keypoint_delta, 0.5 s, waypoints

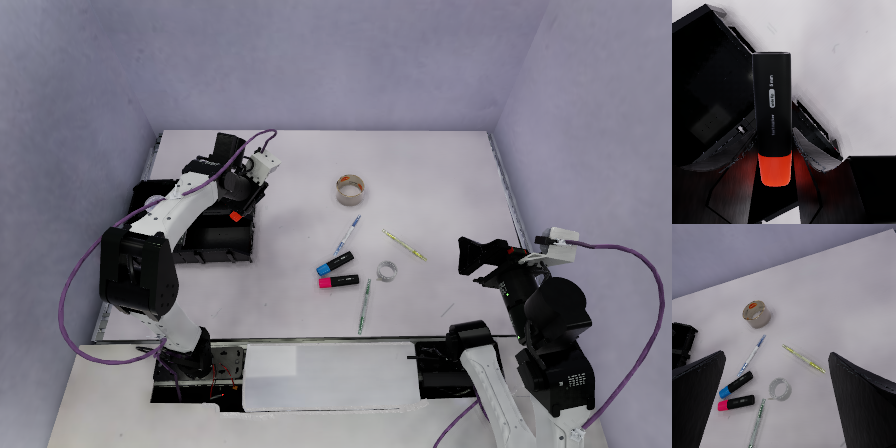R 288 624 328, -7 10 99, 93 36 3, 82. L -218 827 542, 19 88 44, 77 14 -62, 26. Camera 955, 2 86 51, 100 -2 0

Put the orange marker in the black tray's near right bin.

R500500500 L400509478516496475578501456
